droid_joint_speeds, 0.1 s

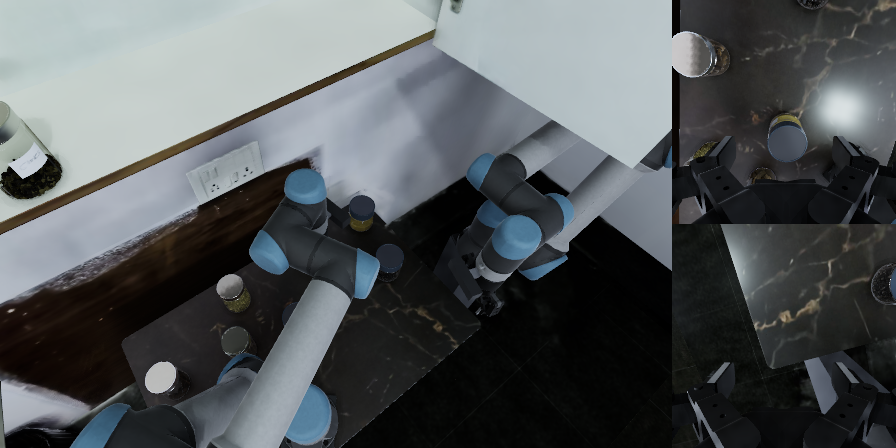R joints -160 -120 125 -96 -90 15, -91 -86 252, 1 2 -100, 92 -39 0, 85. L joints -203 -116 116 -89 -91 19, 225 146 302, -3 1 -100, -100 -2 3, 85. Camera -127 409 1151, 39 -37 -84, -69 -72 0

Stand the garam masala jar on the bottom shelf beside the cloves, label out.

[0.31, -0.04, 0.09, -0.06, 0.01, -0.04, 0.00, 0.00, 0.00, 0.00, 0.00, 0.00, 0.00, 0.00]
